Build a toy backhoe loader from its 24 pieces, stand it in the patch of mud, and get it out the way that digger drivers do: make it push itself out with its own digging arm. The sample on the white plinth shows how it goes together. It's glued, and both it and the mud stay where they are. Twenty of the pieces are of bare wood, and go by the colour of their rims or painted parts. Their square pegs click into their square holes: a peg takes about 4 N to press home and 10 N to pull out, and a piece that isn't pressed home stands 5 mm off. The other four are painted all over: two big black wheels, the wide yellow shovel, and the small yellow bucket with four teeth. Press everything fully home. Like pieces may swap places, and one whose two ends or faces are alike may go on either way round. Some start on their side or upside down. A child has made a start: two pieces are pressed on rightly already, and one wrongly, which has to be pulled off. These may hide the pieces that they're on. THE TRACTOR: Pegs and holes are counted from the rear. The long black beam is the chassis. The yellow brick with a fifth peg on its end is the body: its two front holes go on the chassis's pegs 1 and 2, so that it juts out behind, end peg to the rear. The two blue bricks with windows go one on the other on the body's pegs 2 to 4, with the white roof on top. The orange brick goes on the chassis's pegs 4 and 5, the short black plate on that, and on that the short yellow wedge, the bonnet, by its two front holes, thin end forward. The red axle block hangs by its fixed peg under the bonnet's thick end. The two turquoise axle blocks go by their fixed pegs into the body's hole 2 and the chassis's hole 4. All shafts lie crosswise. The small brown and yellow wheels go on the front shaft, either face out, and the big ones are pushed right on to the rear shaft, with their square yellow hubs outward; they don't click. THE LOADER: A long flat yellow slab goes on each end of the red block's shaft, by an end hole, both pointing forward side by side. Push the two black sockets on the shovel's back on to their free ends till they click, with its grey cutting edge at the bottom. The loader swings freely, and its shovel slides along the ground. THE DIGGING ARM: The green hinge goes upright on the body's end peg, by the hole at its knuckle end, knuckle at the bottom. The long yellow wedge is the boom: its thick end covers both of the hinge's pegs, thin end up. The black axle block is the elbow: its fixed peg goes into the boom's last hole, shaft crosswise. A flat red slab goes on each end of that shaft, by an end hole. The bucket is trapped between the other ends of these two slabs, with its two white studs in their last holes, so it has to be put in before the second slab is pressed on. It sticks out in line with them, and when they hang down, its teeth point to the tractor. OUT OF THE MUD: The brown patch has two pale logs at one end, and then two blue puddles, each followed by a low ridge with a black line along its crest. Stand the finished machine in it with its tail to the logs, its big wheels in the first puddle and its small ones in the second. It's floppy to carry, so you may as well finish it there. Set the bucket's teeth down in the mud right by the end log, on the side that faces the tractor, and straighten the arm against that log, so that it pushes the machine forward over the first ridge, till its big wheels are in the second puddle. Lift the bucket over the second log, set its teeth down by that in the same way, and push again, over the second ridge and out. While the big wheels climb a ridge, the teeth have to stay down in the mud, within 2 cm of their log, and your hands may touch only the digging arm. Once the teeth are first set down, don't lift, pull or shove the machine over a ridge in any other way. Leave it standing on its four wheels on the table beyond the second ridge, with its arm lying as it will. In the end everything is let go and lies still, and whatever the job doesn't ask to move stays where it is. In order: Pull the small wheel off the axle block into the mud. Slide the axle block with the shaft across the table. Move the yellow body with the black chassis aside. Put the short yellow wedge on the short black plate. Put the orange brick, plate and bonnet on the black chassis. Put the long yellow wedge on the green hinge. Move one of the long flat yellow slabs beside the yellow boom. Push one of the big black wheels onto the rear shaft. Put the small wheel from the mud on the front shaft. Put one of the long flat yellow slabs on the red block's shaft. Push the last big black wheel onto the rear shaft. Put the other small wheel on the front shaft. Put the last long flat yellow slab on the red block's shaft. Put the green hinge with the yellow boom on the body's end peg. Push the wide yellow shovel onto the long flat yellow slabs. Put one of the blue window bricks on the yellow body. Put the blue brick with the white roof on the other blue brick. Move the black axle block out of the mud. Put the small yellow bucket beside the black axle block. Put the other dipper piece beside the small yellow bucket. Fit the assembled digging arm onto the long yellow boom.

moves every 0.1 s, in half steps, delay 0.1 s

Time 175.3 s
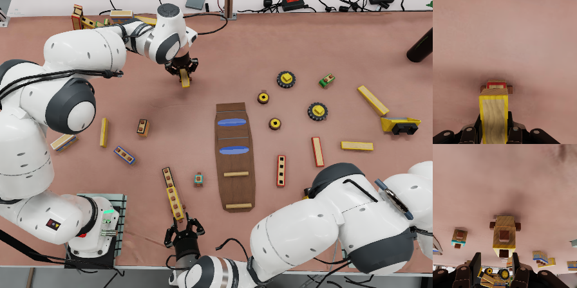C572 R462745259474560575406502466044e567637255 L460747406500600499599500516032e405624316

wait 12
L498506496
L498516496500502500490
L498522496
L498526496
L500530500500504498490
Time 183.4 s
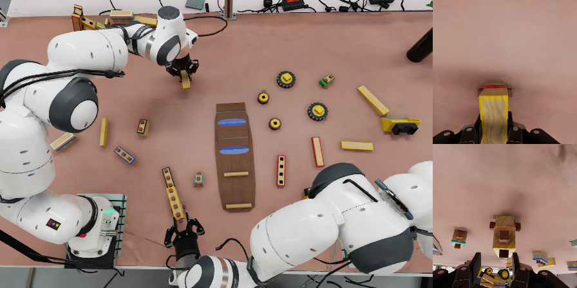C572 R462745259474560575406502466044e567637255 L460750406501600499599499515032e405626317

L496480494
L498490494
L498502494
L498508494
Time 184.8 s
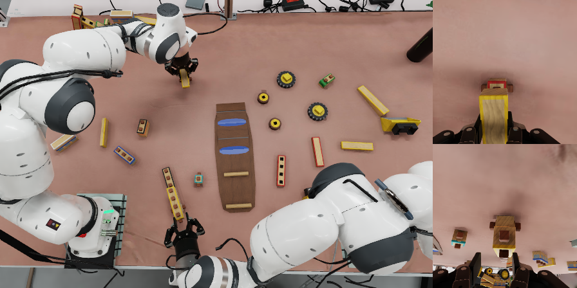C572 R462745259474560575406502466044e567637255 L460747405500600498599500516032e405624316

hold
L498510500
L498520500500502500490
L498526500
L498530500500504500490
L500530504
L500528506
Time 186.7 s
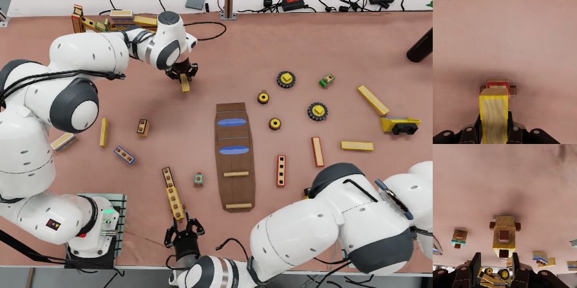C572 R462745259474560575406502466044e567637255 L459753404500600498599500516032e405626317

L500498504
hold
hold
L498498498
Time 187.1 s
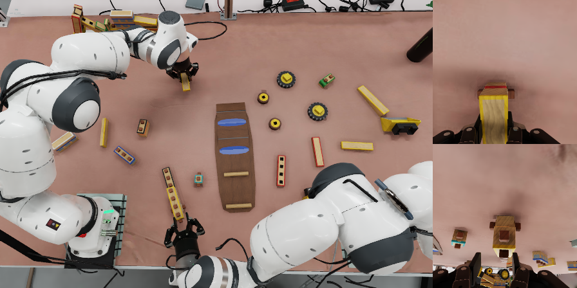C572 R462745259474560575406502466044e567637255 L460754405500600499599500515032e406627318

L498498496
L498498496
L498498496
L498498496
L498498496
L498498496
L498498496
L498498498
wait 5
L502498498
L502498496
hold
L500500498
hold
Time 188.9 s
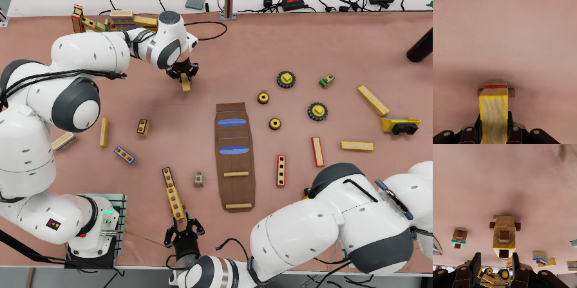C572 R462745259474560575406502466044e567637255 L459754405500600498599500515032e406627318

L500502498
L500504498
L500504498
L500506498
L500506498
L500508498
L500510498
L500510498
L500512498
L500512498
L500512498
L500512498
L500512498
L500510500
L500508502
L502506504
L502504504
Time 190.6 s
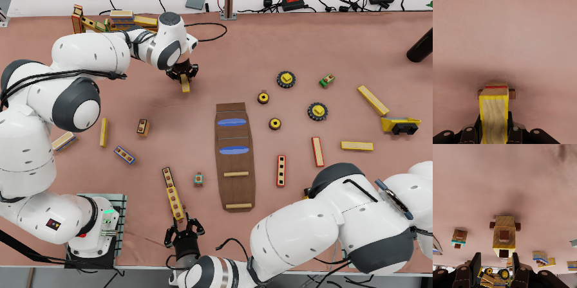C572 R462745259474560575406502466044e567637255 L459755404500600498599501514032e406627318

L502502504
L502502504
L502502504
hold
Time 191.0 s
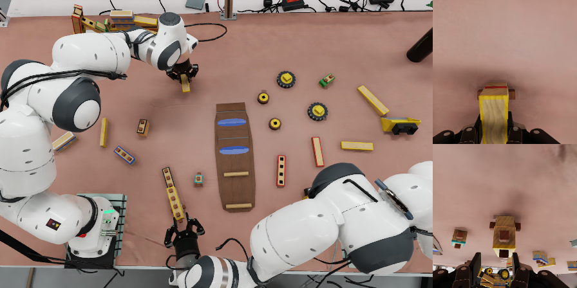C572 R462745259474560575406502466044e567637255 L459755404500600498599500514032e406627318

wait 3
L500506500498500500490
L498512498
L498516496
L498520496
L496524494
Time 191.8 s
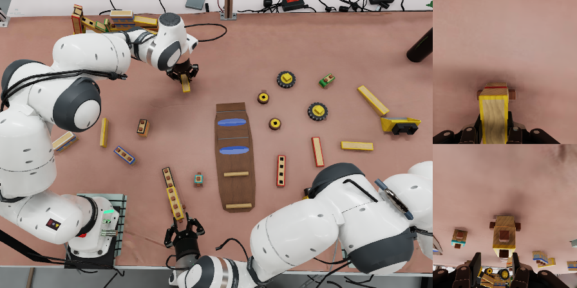C572 R462745259474560575406502466044e567637255 L459756405500600498599500515032e406628319

L496526492496500500490
L496528492
L494532490
L494534490
L494538488494500502490
L494538488
L494538488
L494538488
L494538488
L494530492
L496522494496500500490
L498516496
L498510500498500500490
L500506500
L500504502
L500504502
L500504502
L500504502
L500504502
L500504502
L500504502
L500504502
L500504502
L498488500
L498472500
L486454478498504500490
L472436456500508500490
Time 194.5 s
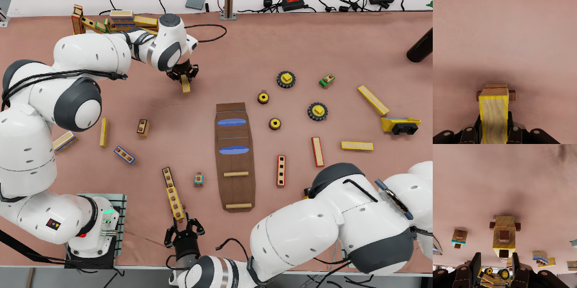C572 R462745259474560575406502466044e567637255 L459756405500600498599500515032e406628319

L459432430498512500490
L445430405498516502490
L435434391500518502490
L445446411502514500490
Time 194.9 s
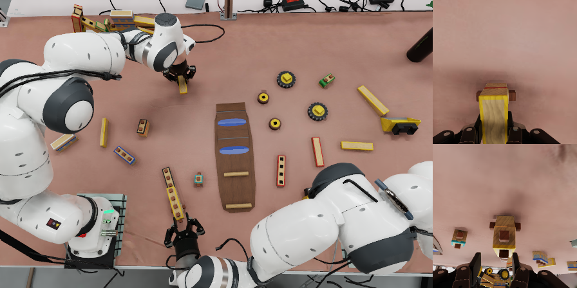C572 R462745259474560575406502466044e567637255 L456752400500600498599501512032e403623315

L445452409502514500490
L443456407502516500490
L439456401502518500490
L451460420502514500490
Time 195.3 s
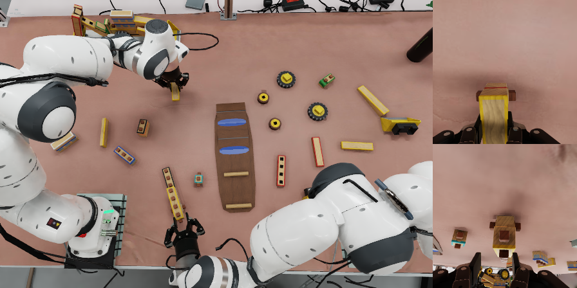C572 R462745259474560575406502466044e567637255 L449748389499600497600501507032e399614308

L447456417502514498490
L445454413502516498490
L439454405502516498490
L451458420502512498490
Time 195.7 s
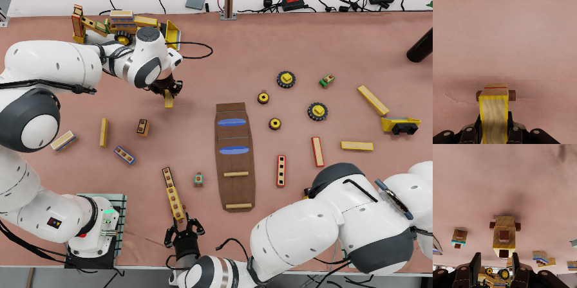C572 R462745259474560575406502466044e567637255 L444746381498600497600502502032e396609302

L449456415504512496490
L449456411504514496490
L443456401502516496490
L453460418502512496490
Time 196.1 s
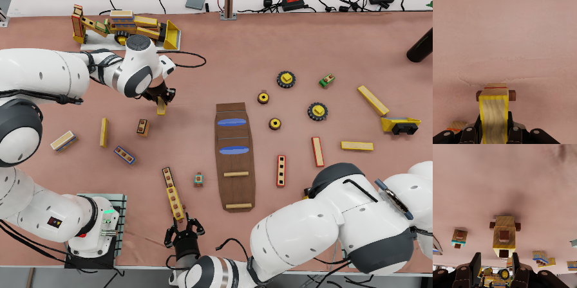C572 R462745259474560575406502466044e567637255 L437743370497600497600503496032e392603293

L453458416502510494490
L455460418502510494490
L455462418500510492490
L463466430502508492490
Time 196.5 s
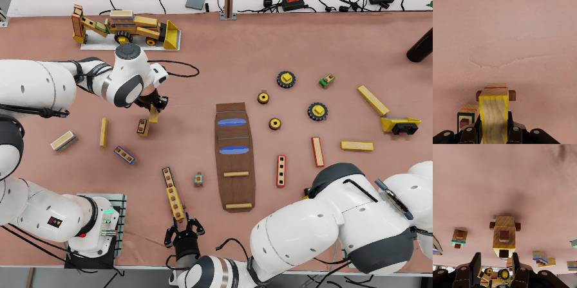C572 R462745259474560575406502466044e567637255 L432741362497600497600503492032e388600285

L467468438502508492490
L471472444502506494490
L475476448502506494490
L476478452502506494490
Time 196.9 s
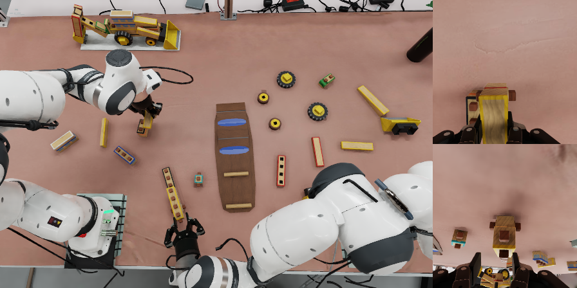C572 R462745259474560575406502466044e567637255 L427739355497600497599503488032e385597277

L482480460502504494490
L484484464502504492490
L486488468502504492490
L486492468502504492490
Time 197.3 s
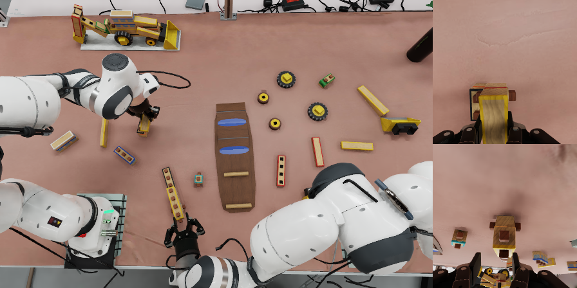C572 R462745259474560575406502466044e567637255 L425739351497600497599503487032e384596274

L488494472502504494490
L490496476502502494490
L492492480502502494490
L494488482502502494490
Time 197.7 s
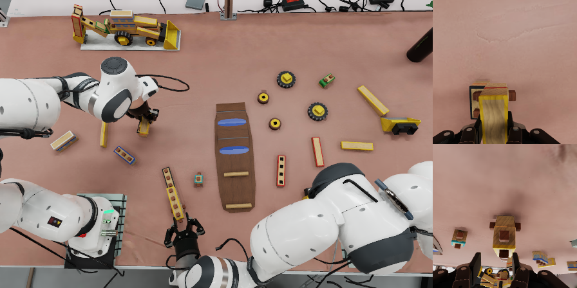C572 R462745259474560575406502466044e567637255 L424740350497600497599502486032e384596274

L494486484502502494490
L494486484502502494490
L494486484502502494490
L494486484502502494490
L494486484
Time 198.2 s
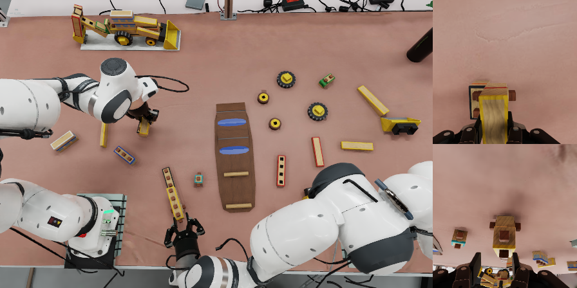C572 R462745259474560575406502466044e567637255 L424740350498600497599502485032e384596274

L494486488
L496488492
L498492498
hold
